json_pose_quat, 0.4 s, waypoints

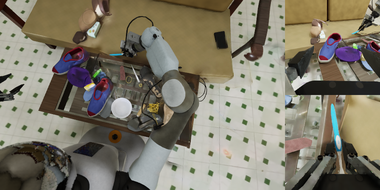R 643 46 143, 6 60 -80, 98 10 15, 14. L 294 456 330, 89 -36 -29, -36 -93 4, 92. Camera 201 -183 945, 24 5 -97, 23 -97 0
{"right": {"position": [0.643, 0.046, 0.143], "rotation": [0.181, -0.618, -0.720, -0.259], "gripper": 0.014}, "left": {"position": [0.294, 0.456, 0.330], "rotation": [0.126, 0.792, -0.137, 0.582], "gripper": 0.092}}

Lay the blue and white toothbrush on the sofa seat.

{"right": {"position": [0.730, 0.033, 0.112], "rotation": [0.125, -0.764, -0.555, -0.304], "gripper": 0.000}}
